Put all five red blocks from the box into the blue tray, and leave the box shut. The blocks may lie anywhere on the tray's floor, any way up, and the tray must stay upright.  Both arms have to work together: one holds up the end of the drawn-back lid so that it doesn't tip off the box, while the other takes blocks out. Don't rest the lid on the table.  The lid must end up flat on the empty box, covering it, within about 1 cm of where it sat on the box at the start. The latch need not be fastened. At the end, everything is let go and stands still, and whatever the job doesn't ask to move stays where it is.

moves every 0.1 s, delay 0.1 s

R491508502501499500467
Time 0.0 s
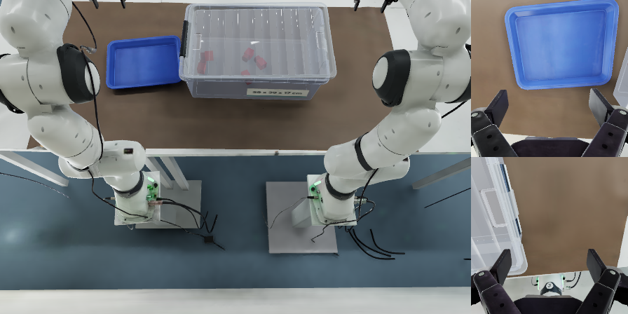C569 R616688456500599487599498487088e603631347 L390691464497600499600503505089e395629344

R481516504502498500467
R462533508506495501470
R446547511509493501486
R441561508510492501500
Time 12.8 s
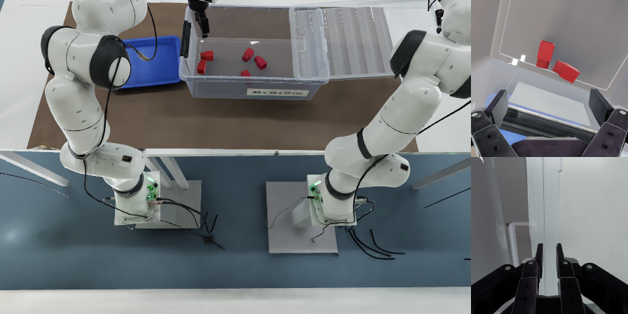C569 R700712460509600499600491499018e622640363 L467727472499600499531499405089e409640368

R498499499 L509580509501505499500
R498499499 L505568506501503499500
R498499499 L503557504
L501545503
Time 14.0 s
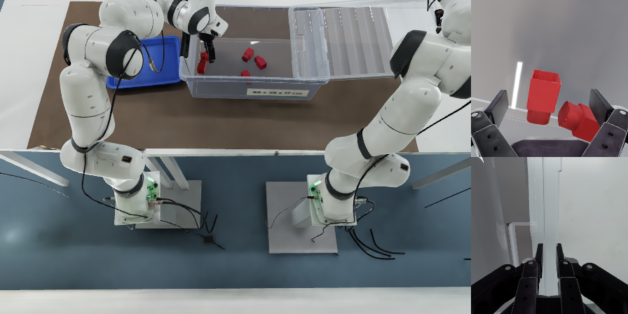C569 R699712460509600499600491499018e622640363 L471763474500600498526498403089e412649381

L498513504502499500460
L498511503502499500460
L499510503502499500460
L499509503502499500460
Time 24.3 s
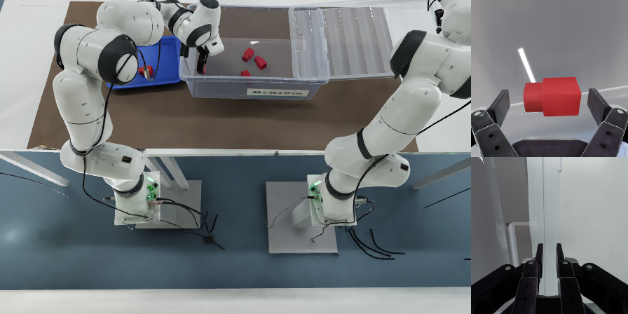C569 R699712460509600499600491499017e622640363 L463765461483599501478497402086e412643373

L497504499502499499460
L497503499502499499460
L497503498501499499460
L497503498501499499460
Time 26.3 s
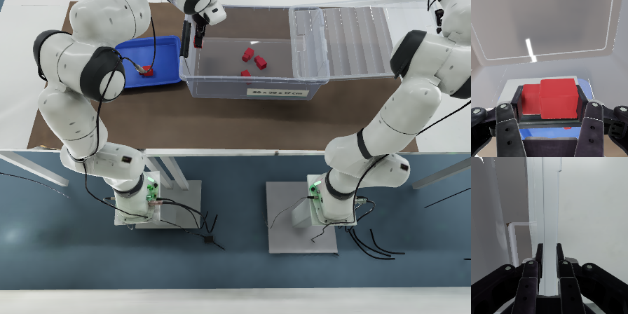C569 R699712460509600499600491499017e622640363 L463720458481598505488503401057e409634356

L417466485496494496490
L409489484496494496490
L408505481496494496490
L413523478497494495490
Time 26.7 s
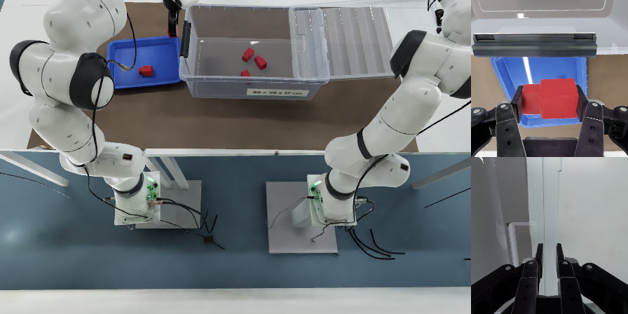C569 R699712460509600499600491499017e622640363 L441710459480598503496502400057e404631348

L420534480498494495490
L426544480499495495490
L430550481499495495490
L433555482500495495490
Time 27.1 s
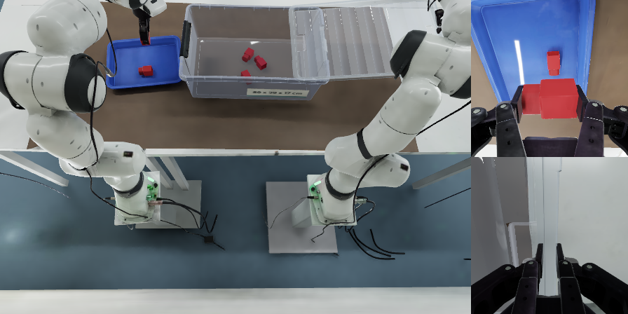C569 R699712460509600499600491499017e622640363 L410720458480598499505500400057e399629342

L434557483500496496490
L439559485500497497490
L444560488500498497490
L456561492
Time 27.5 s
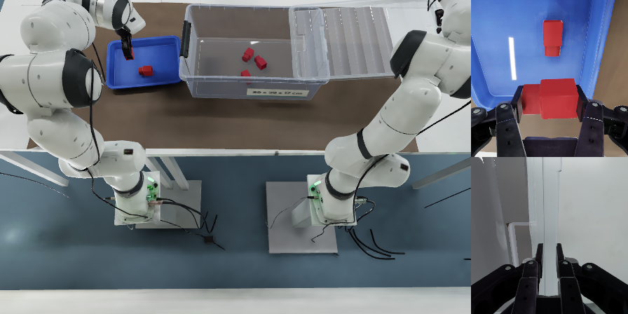C569 R699712460509600499600491499017e622640363 L389738454483598498512500401057e396629343

L466561495
L478555497
L487549499
L492535500
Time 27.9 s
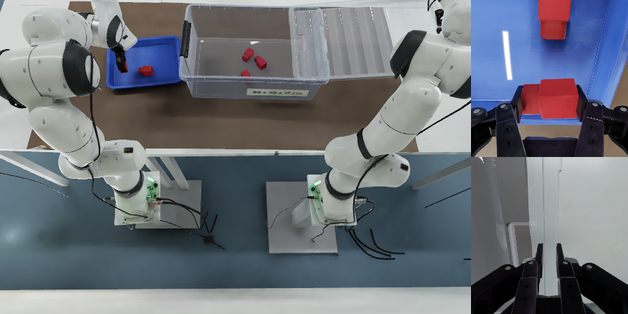C569 R699712460509600499600491499017e622640363 L379754453484599498514500401057e394630349

L494524500
L494513500
L494507500
L495504499500501500529
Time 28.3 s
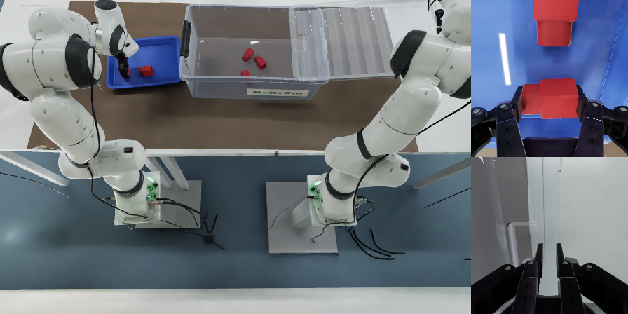C569 R699712460509600499600491499017e622640363 L378764453484599497513499401057e393632355

L495502499500501500529
L495502499500501500529
L496502499500500500523
L496502499500500500510
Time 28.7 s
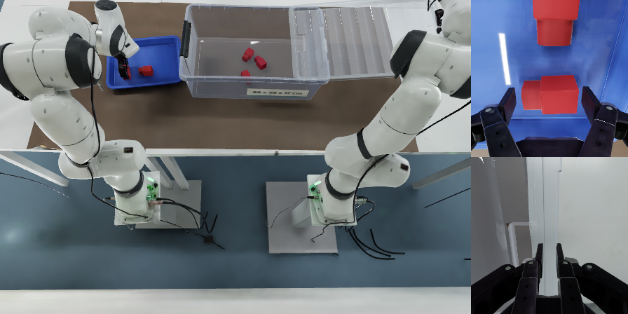C569 R699712460509600499600491499017e622640363 L378764453484599497513499401080e393632356

L496502499
L496501499
L498501500
hold
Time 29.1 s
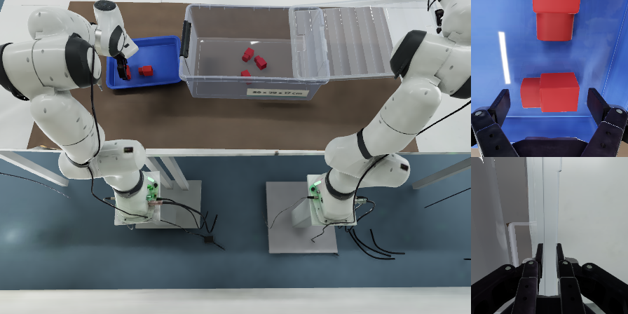C569 R699712460509600499600491499017e622640363 L377765452484599497513499401085e393632356

hold
L502500500
hold
hold
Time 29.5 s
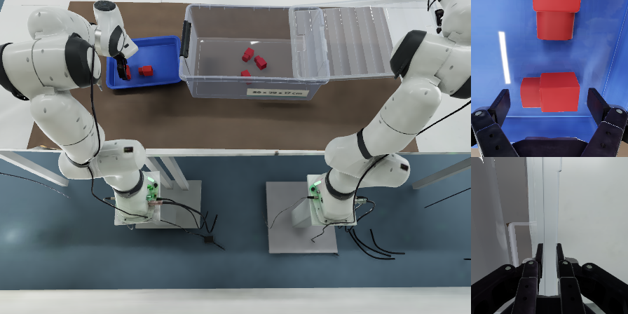C569 R699712460509600499600491499017e622640363 L377765452484599497513499401085e393633356

hold
hold
L501489500
L504478501
L512458501501497500500
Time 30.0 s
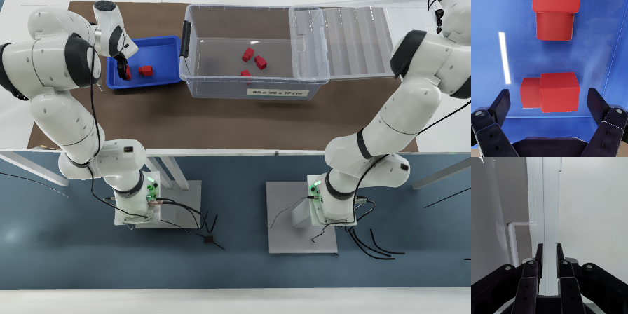C569 R699712460509600499600491499017e622640363 L377765452484599497513499401085e393633356

L520439500501493500500
L536424498502486499500
L550416496503479498500
L564418494504474496500
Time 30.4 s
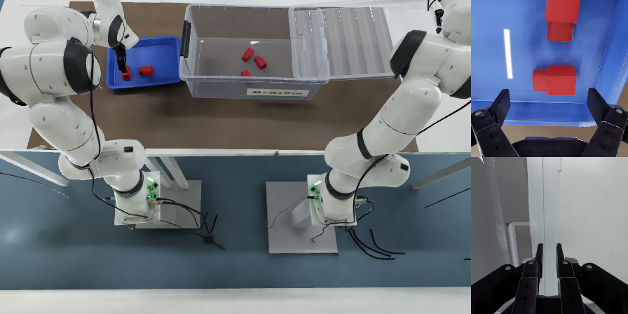C569 R699712460509600499600491499017e622640363 L379754454483598498515500401085e394631351

L572423493504471495500
L579434492504468495485
L583442492504466494485
L589454493504464494486
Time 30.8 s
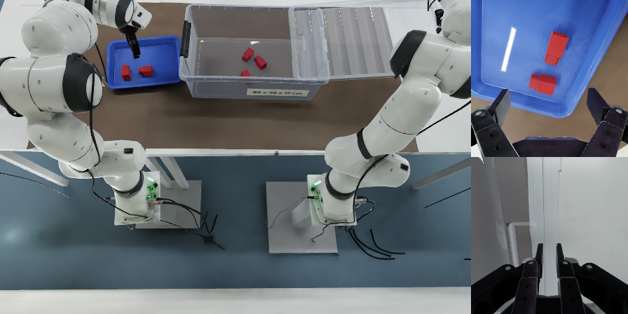C569 R699712460509600499600491499017e622640363 L399730454484599499544507410078e398628340

L592461493503463493500
L595469492503461493500
L596475492502461493500
L597483493501460493500
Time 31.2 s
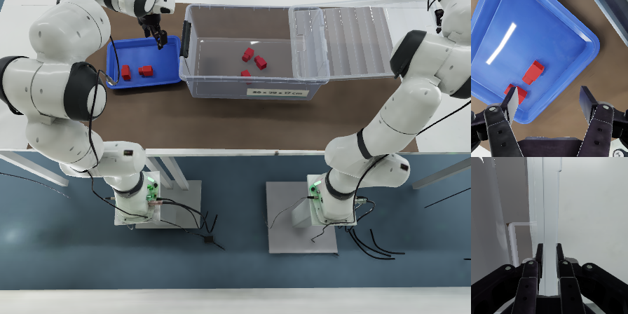C569 R699712460509600499600491498017e622640363 L424719453487599501573511432070e401628338

L599491495500460493500
L600500496500460492500
L600507496499460492500
L598517496498461492500
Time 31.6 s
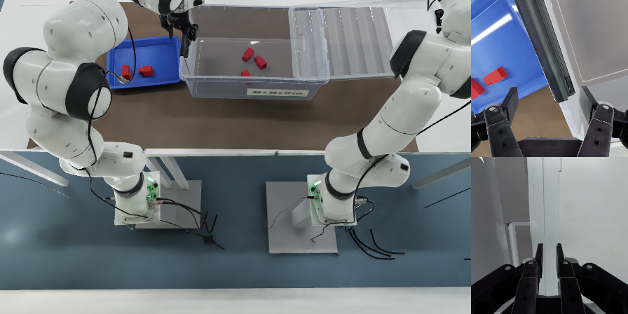C569 R699712460509600499600491498018e622640363 L451717451490599503594510466070e404630342

L596523496498462493500
L588530498498466494500
L580534499498469496500
L563531501499476497500
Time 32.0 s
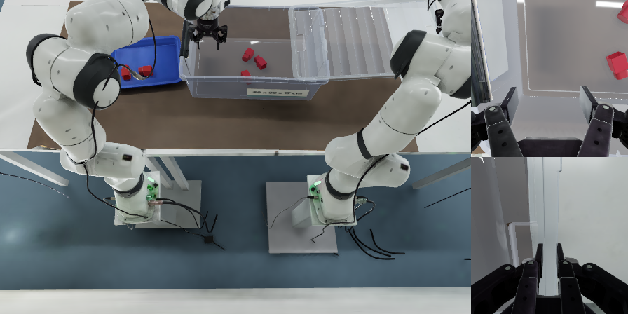C569 R699712460509600499600491498018e622640363 L477724448496600501600504502070e409633353

L550527502499481498500
L531515502499488499500
L518504502499492500500
L510497501500496500500
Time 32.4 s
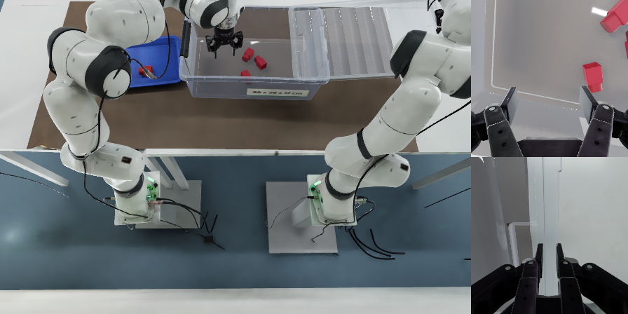C569 R699712460509600499600491498018e622640363 L490734448499600499598501519070e413637362

L507494500500497501500
L506494499
L505495498
L504497498
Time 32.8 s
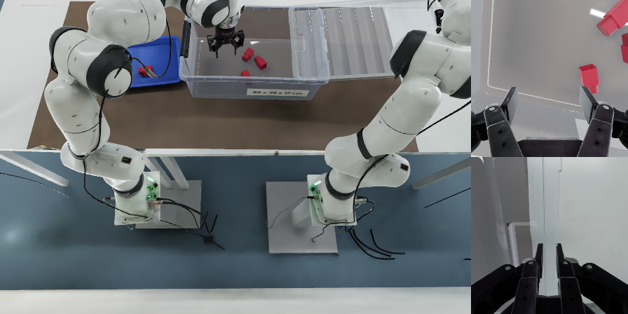C569 R699712460509600499600491498018e622640363 L491733449500600500598501521070e413638363

L503499498
hold
hold
L499502501
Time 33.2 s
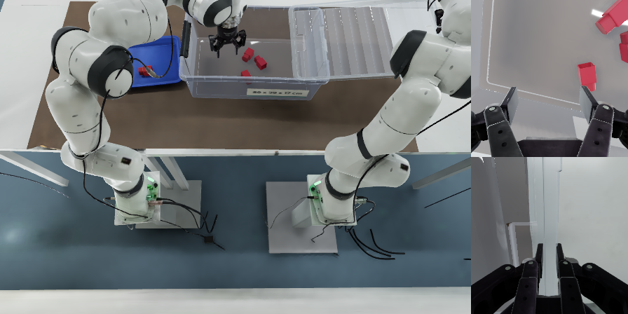C569 R699712460509600499600491498018e622640363 L492732448498600499597502522070e414638363

hold
hold
hold
hold
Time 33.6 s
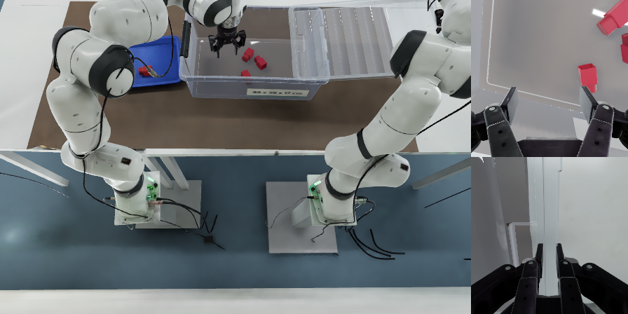C569 R699712460509600499600491498018e622640363 L492733449498600499597502522070e414638363

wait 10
L508504499501499500500
L516510498501497500500
L532521498501491499500
L546533499501486498500
L554547501500483497500
L556557504500483497500
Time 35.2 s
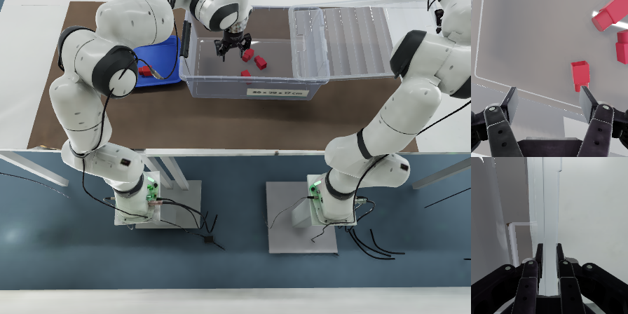C569 R699712460509600499600491498018e622640363 L499736446498600500595502530070e417640365

L543562507500488498500
L530563510500492498500
L517556510500495498500
L508548510500496498500
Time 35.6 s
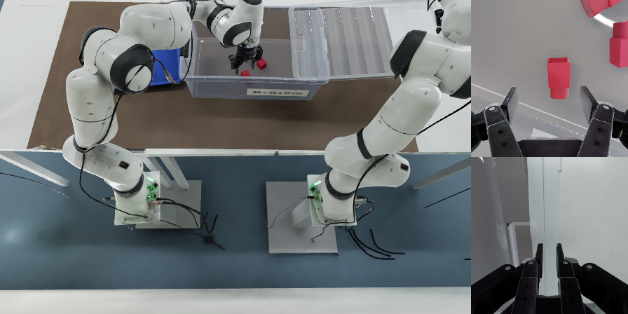C569 R699712460509600499600491498018e622640363 L511754444499600499592502539070e424647373

L504534510501497499500
L503524508501498499500
L504515506
L504511506502498499500
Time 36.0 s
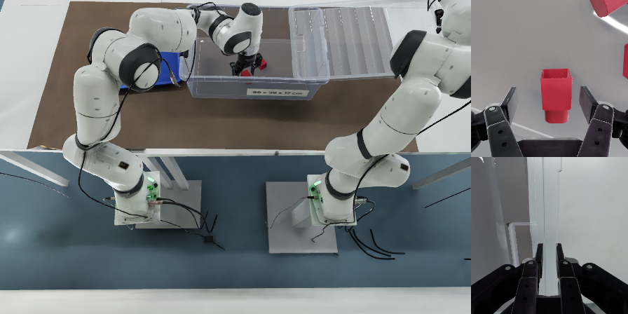C569 R699712460509600499600491498018e622640363 L511764446499600498592502540070e426652377

L504508506502498499460
L504508506502498499460
L503507505502497499460
L503507505502497499460
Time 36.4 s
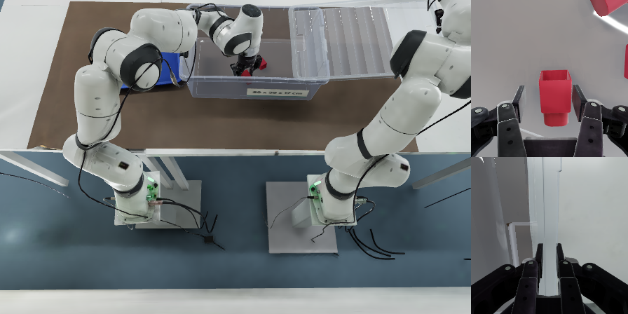C569 R699712460509600499600491498018e622640363 L511765446499600498592502540047e426652377

L503507505501498499460
L503507505501498499469
L503507505501498499469
L503507504501499499469
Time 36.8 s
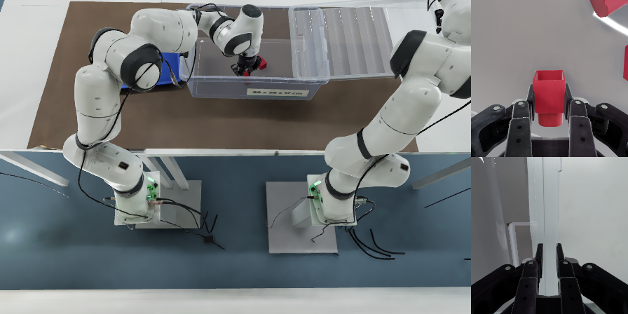C569 R699712460509600499600491498018e622640363 L511765446499600499591502541032e427652377

L503507504
L502507504
L502495504
L502483504
L498459505501497499490
L493437503500494499490
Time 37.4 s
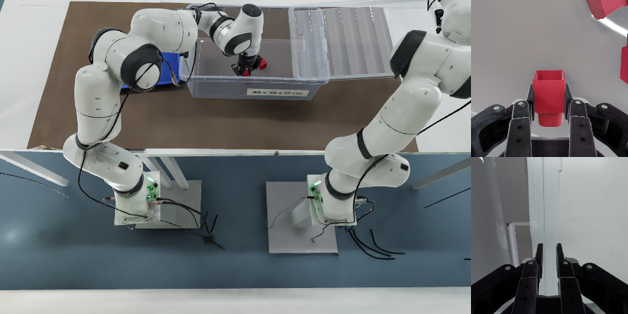C569 R699712460509600499600491498018e622640363 L512764447499600499591501541032e426652377

L475419500500488500490
L460409497499484499490
L442412496498479499490
L430419495497476498490
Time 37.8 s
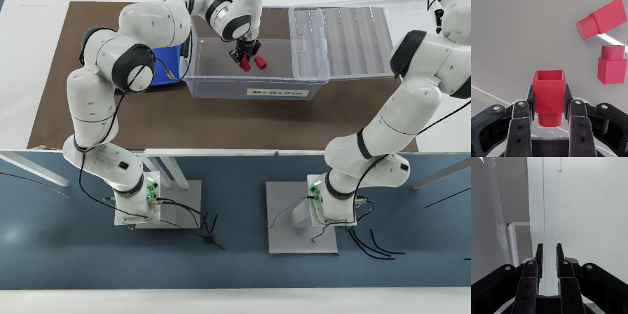C569 R699712460509600499600491498018e622640363 L508744451499600502586500550032e423646371

L420433493497473498490
L415444490497471498490
L411456488497470498490
L409462486497469497490
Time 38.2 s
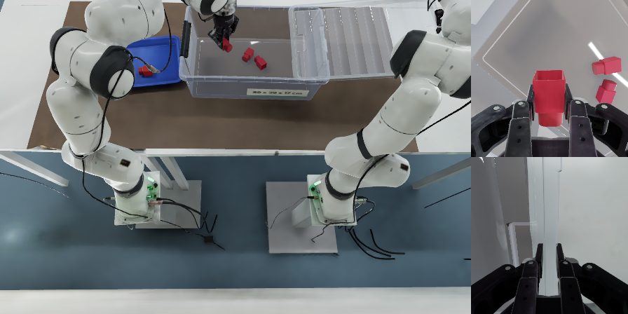C569 R699712460509600499600491498018e622640363 L485722455498600503570499571032e413637360

L408470486497468497490
L408474486497468497490
L408484486497468496490
L409492486498468496490
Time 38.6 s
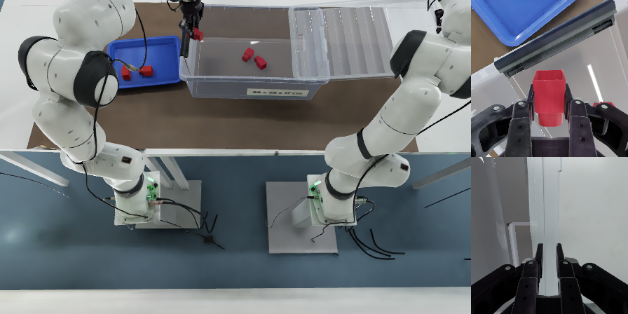C569 R699712460509600499600491498018e622640363 L457712458497600502544499590032e405631350

L415513487498469496490
L422531488498470496490
L442557490499473495490
L459576491500475495490
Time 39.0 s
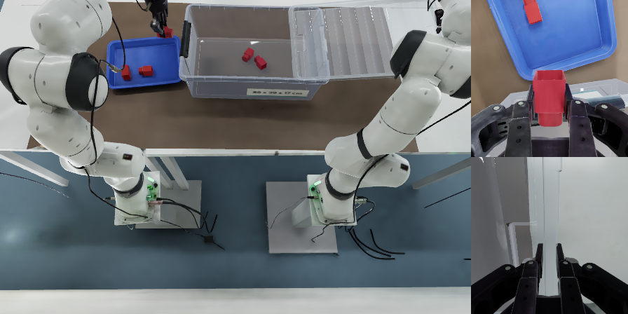C569 R699712460509600499600491498018e622640363 L429715459496600501515500599032e401630345

L476586491500478495490
L485588492499480495490
L493582494499486495490
L496574496499491496490
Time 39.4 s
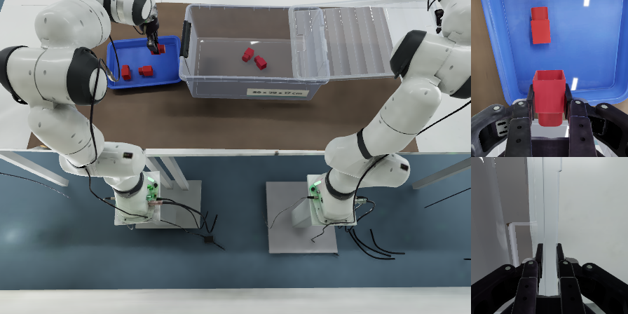C569 R699712460509600499600491498018e622640363 L419735459497600501496499600032e399630347

L499561497499494496490
L500551497499496496490
L500536497499497497490
L500524497500497497490
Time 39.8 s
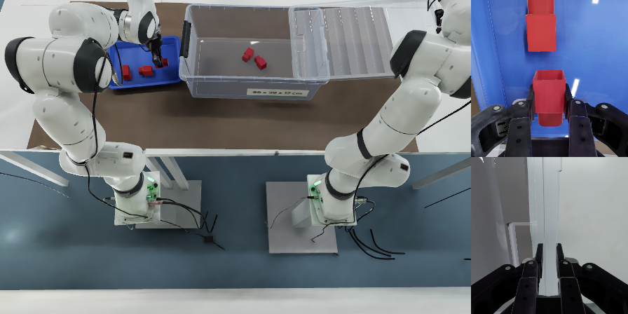C569 R699712460509600499600491498018e622640363 L418758458498600500490500599032e400633356

L500515497500497498490
L500509496500498498490
L499506496500498498528
L499505496500498498528
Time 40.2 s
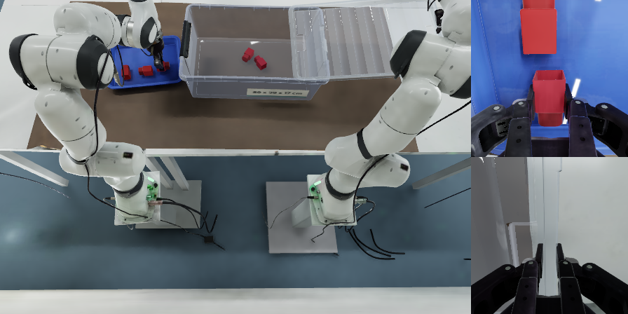C569 R699712460509600499600491498018e622640363 L418763459499600500489500599032e400634360

L499504496500498498528
L499504496500498498521
L499504496500498498509
L499504496
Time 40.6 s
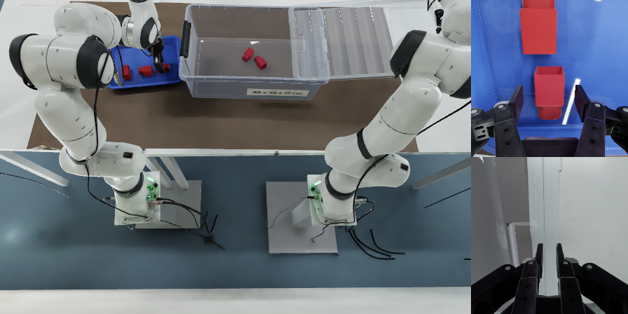C569 R699712460509600499600491498018e622640363 L418763459499600500489500599060e400634360

L499503496
L500502497
L502500498
L503499499
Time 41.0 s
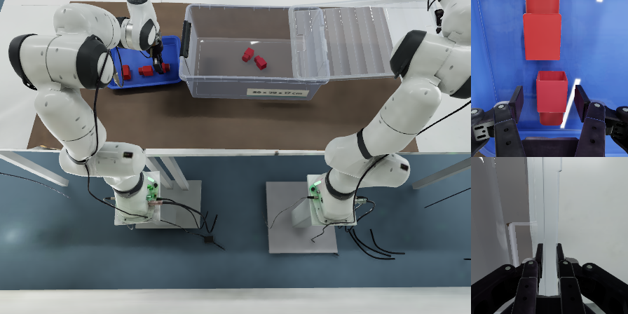C569 R699712460509600499600491498018e622640363 L417764458499600500488500599059e399634360

L503498499
L503498499
L501498499
L500498499
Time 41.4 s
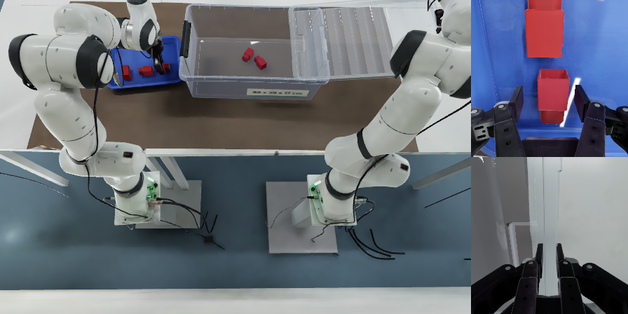C569 R699712460509600499600491498018e622640363 L418764458500600500487500599059e399634360

L499498500
L499498500
hold
hold
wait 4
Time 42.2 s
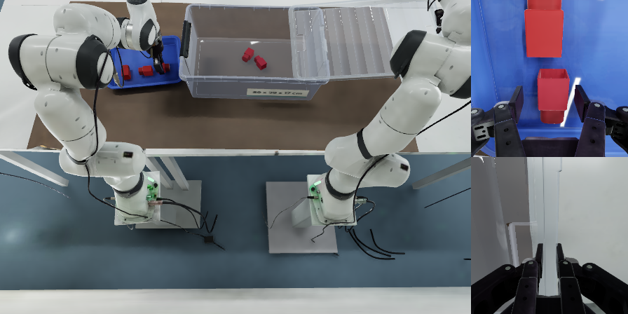C569 R699712460509600499600491498018e622640363 L418764458500600500487500599059e399634360

hold
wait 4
L500490499
L500479499
L503458499
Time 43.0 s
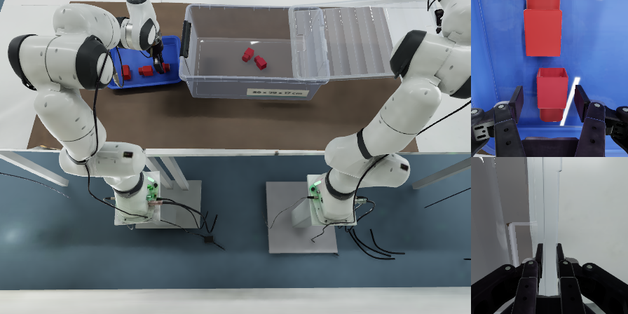C569 R699712460509600499600491498018e622640363 L418763458500600500488500599059e399634358

L507439500500502500500
L517423502501506500500
L525415503501510501500
L536416503501514501500
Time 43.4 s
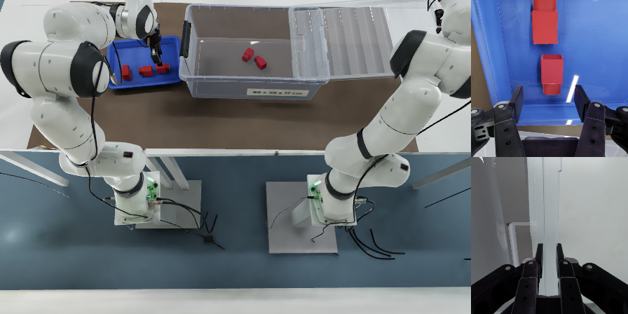C569 R699712460509600499600491498018e622640363 L420747458501600501491499600059e399631351

L543420504501517501500
L557435506502520501518
L568448508502521501518
L579469509501523502518
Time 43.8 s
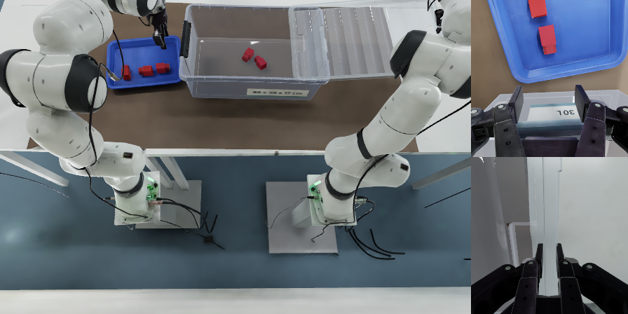C569 R699712460509600499600491498018e622640363 L433722458501600504509496600066e401629343

L585484509501524502506
L587502512501525503500
L587514516501526505500
L584524520502526506500
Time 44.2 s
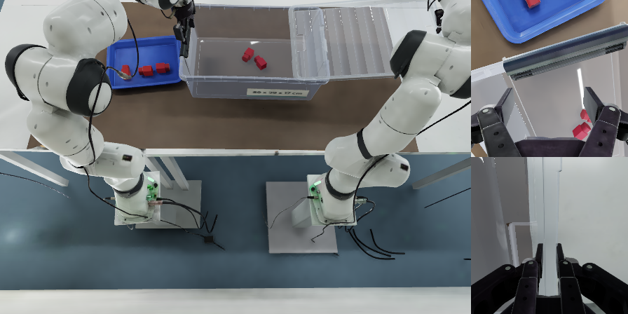C569 R699712460509600499600491498018e622640363 L456714456503600506530493595078e404630344

L585528522503526506500
L581531524503524505500
L577531524504522505500
L562528524504518505500
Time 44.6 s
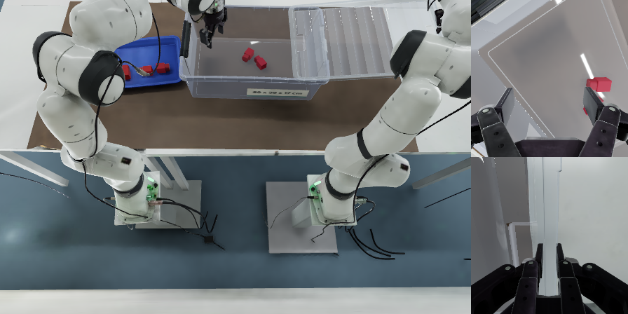C569 R699712460509600499600491498018e622640363 L483720455501600507557493582078e411634356

L550524523503514504500
L531517521503508503500
L516511520503504503500
L506506518503502503500
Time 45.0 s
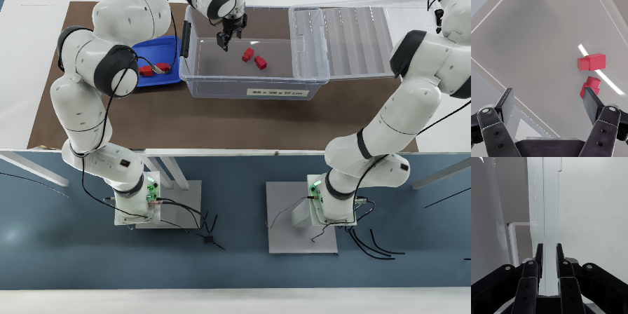C569 R699712460509600499600491498018e622640363 L497726456501600507568494573078e416639364

L502504516503501503500
L501504514503501503500
L501506513503500504500
L501506511502500503500
